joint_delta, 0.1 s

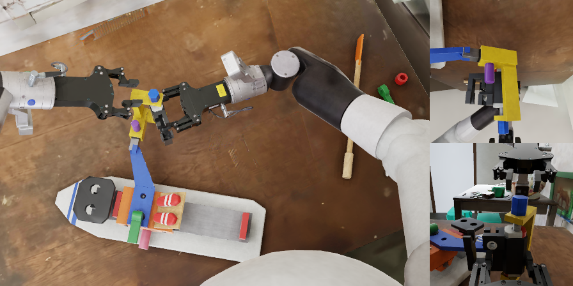R joints 46 31 -68 -47 65 -32 69, 475 -42 136, 8 100 4, 100 -9 5, 48. L joints -97 22 123 -52 96 13 69, 493 2 244, -20 -84 -50, 97 -24 1, 30. Camera 154 5 979, 25 -12 -96, -44 -90 0

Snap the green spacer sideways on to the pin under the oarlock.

R499505503506505496510499 L500500500500500500500499
